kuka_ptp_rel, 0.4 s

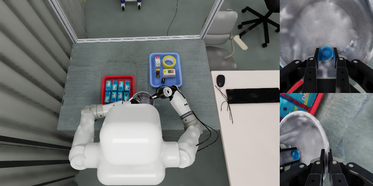R joints -29 -21 34 -79 24 -6 72, 401 -119 94, 7 57 -82, 48 -74 -48, 8. L joints -50 9 -86 -91 -37 40 -68, 333 -32 73, 21 -17 -96, -65 -76 -1, 30. Camera -16 -39 1252, 36 1 -93, -1 -100 -1

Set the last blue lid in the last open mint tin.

R: GRIP(0.0)
L: PTP_REL {A1 -8.28, A2 3.80, A3 3.71, A4 -4.49, A5 4.80, A6 -2.47, A7 -9.52}
L: GRIP(23.5)
